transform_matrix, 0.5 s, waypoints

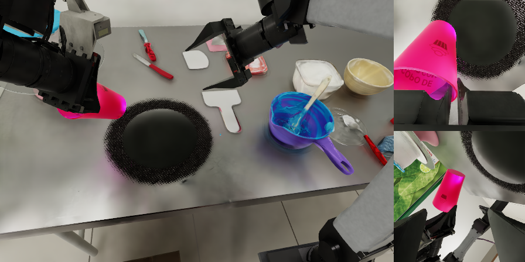R 386 -122 196, 30 68 -67, -64 -38 -67, 86. L 314 97 176, 52 -39 -76, -57 -82 3, 7. Camera -15 -19 502, 59 -16 -79, -17 -98 8
right matrix: 0.703 -0.645 0.301 0.386 -0.633 -0.375 0.677 -0.122 -0.324 -0.666 -0.672 0.196; gripper: 0.086
left matrix: 0.638 -0.565 0.522 0.314 -0.412 -0.824 -0.388 0.097 0.650 0.032 -0.759 0.176; gripper: 0.007

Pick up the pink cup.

right matrix: 0.697 -0.655 0.293 0.384 -0.627 -0.358 0.692 -0.118 -0.348 -0.665 -0.660 0.200
left matrix: 0.555 -0.521 0.649 0.306 -0.212 -0.842 -0.495 0.031 0.804 0.138 -0.578 0.184; gripper: 0.000
